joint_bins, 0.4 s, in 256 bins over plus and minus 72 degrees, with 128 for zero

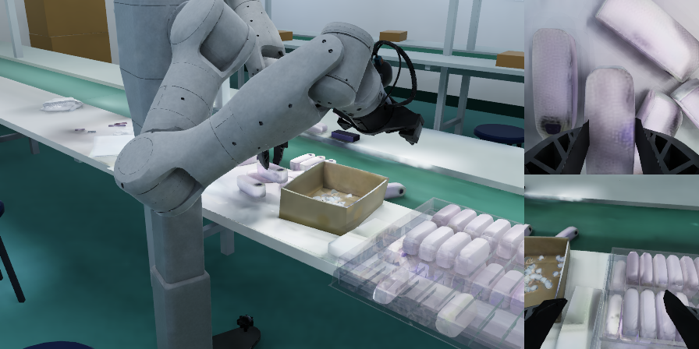R joints -132 -63 168 -130 15 48 83, 252 -403 287, 74 30 -60, 38 -92 1, 82. L joints -25 -74 51 -120 71 -40 -11, 273 60 72, 0 0 -100, 98 20 0, 34. Camera -390 -1051 557, 46 81 -36, 87 -50 0

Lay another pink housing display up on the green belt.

128 128 128 128 128 128 128 255 119 143 134 135 101 126 121 72
